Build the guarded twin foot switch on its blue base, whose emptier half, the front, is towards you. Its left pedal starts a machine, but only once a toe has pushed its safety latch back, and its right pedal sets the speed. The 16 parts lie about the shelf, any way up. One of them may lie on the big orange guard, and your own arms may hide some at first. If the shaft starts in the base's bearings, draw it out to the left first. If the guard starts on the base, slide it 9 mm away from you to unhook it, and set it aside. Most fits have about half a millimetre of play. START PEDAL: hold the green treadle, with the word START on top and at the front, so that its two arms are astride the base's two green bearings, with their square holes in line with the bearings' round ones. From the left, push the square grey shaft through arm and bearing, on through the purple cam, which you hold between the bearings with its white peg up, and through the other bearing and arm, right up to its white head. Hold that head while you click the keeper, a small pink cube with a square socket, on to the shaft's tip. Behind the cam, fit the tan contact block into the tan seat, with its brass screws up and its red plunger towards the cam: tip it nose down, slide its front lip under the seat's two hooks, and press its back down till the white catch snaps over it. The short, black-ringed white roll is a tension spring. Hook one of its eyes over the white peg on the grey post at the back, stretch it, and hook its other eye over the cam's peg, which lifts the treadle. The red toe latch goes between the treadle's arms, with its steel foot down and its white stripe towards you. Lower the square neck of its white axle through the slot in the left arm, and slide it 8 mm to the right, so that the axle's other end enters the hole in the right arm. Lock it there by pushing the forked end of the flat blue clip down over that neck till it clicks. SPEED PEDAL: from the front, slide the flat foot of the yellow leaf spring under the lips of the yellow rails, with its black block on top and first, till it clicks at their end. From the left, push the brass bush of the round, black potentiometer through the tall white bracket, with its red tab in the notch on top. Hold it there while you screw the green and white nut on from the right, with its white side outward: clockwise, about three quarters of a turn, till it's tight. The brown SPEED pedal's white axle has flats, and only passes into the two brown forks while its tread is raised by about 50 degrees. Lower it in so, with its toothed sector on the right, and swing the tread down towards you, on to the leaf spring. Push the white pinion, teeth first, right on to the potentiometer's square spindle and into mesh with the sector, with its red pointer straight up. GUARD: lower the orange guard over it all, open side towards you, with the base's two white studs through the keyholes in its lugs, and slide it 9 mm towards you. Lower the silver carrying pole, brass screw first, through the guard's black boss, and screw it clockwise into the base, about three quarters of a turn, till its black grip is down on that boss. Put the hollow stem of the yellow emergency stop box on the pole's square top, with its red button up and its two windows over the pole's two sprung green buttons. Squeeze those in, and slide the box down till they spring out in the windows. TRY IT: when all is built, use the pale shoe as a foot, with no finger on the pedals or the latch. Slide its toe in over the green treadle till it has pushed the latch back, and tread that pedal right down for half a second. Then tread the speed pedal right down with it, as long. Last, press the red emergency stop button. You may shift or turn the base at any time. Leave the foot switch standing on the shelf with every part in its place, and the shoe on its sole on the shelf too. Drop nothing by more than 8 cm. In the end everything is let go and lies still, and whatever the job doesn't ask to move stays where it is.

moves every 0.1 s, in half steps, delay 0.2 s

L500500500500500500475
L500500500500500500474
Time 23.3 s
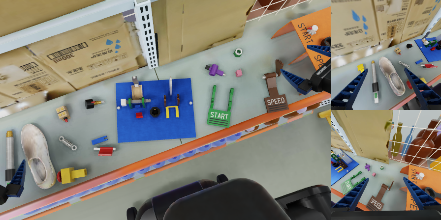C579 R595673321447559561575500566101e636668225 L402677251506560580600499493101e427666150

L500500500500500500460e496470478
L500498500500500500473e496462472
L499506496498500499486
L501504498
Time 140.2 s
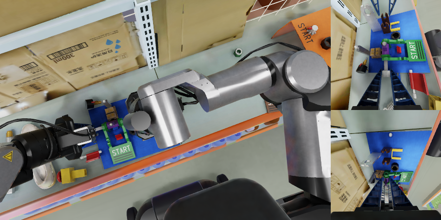C579 R482689281469594512530521407020e567626291 L452703274553578534530520407019e406623191

hold
hold
hold
hold
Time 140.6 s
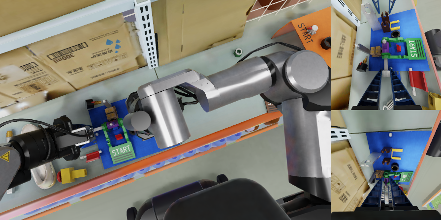C579 R482689281469594512530521407020e567626291 L451703274553578534530520407019e406623190

L508500500
L515500505
L515500505
L517500505
L518500503
L519500506
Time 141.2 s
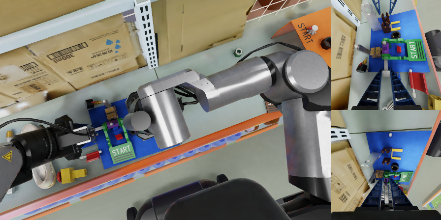C579 R482689281469594512530521407020e567626291 L452703274553578534531520407020e406623191

L519500506
L518500503
L520500504
L520500504
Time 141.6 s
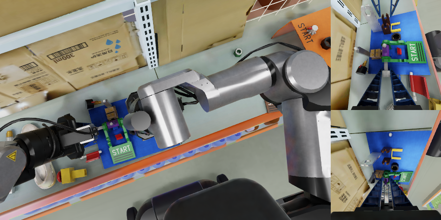C579 R482689281469594512530521407019e567626291 L454703275552578534531520407020e406624192

L522500505
L518500502
L518498502
L520498502
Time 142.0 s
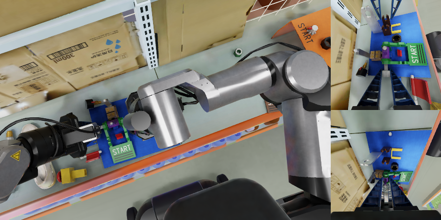C579 R482689281469594512530521407019e567626291 L455703276553578534531520407019e406624192

L518500502
L520500502
L520498502
L518498502
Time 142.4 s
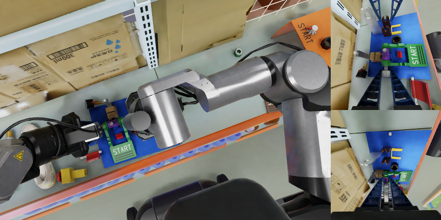C579 R482689281469594512530521407019e567626291 L457703276552578534531520407019e406624193

L520500502
L520500502
L515498500
L511498499
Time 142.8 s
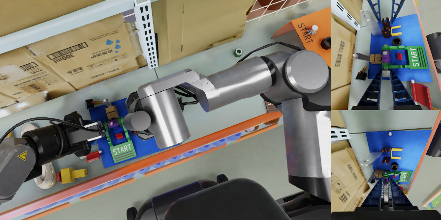C579 R482689281469594512530521407019e567626291 L458703277552578534531520407019e407624194

L511498499
L511498499
L511498499
L511500499
L511500499
L507500498
L507500498
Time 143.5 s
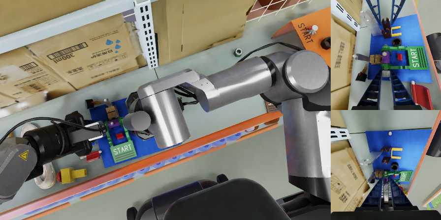C579 R482689281469594512530521407019e567626291 L459703277553578534531520407019e407624194

L507500498
L506500500
L506500500
L504500499
L504500499
L504500499
L504500499
L504500499
L504500499
L504500499
L497500497
L491500495
L487500494501500498490
L485500495
L482500497
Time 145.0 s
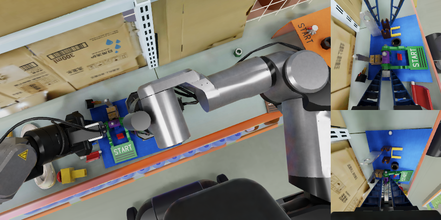C579 R482689281469594512530521407019e567626291 L459703276554577534530520407020e407625194

L480500498
L480500498
L480500498
L479500500
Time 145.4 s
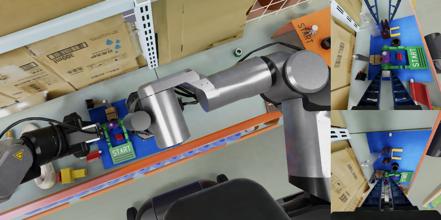C579 R482689281469594512530521407019e567626291 L458703276555577534529520407020e406625193

L479500500
L479500500
L479500500500496500490
L479502500
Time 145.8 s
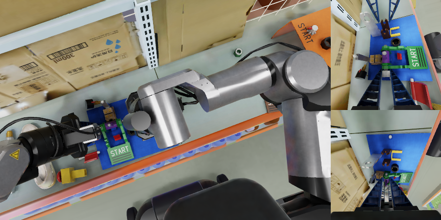C579 R482689281469594512530521407019e567626291 L456703275555577534529520407020e406625192

L479500500
L477500499
L477500499
L481500500
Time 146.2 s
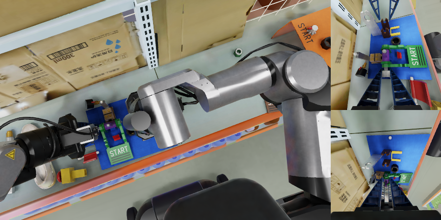C579 R482689281469594512530521407019e567626291 L455703275555576534530520407020e406624192

L485500502
L487500502
L487500502
L487500502
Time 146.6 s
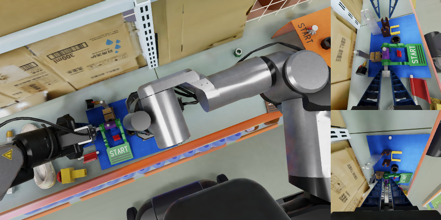C579 R482689281469594512530521407019e567626291 L454703274555576534530520407020e406624191

L491500503
L495500503
L496500501
L496500501
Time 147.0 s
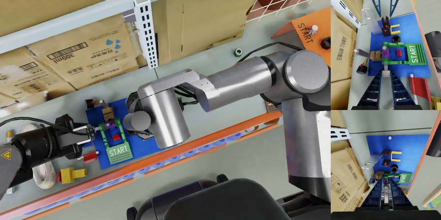C579 R482689281469594512530521407019e567626291 L452703275555576534531520407020e406624191

L496500501
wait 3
L494500500
L492500500501502498490
L490500497
L493500496
L495500496
L495500496501502496490
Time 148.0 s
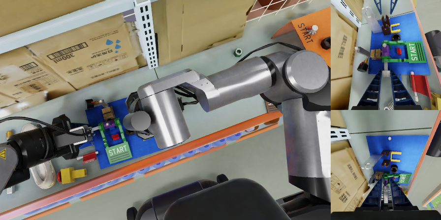C579 R482689281469594512530521407019e567626291 L450703274555576534530520407020e406624190

L495500494
L494500494
L497498495
hold
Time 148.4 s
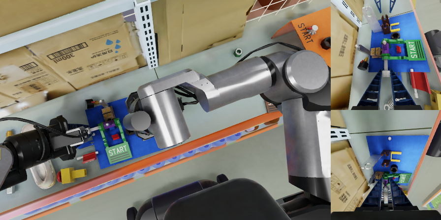C579 R482689281469594512530521407019e567626291 L448703274556575535530521407020e406624190

L504500499
L504500499
L505500497
L505500497
L507500498
L507500498
L507500498
L507500498
L507500498
L505500497
L504500499
L504500499
L506500500503502490490
L508498500504504480490
L508500500500502485490
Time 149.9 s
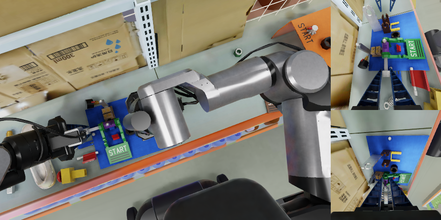C579 R482689281469594512530521407019e567626291 L448703274557574535530521407020e406625189

L508500502
L513500504
L517498505
L515498505
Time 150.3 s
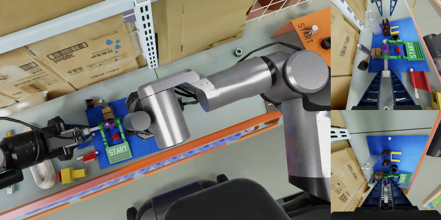C579 R482689281469594512530521407019e567626291 L449703274562570535531520407020e406627190

L515498505
L517498505
L517498505
L518498503
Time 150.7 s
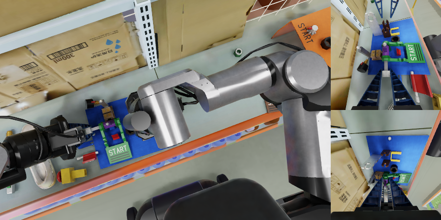C579 R482689281469594512530521407019e567626291 L451703275562570535531519407020e406627190

L518498503
L520498504
L520498502
L520500502
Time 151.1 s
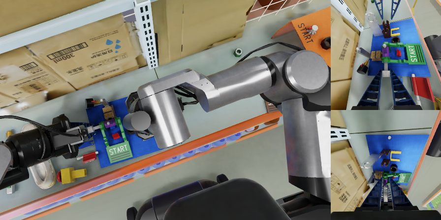C579 R482689281469594512530521407019e567626291 L452703275562570536531520407020e406627191

L521500500
L523498501
L523498501
L521498500
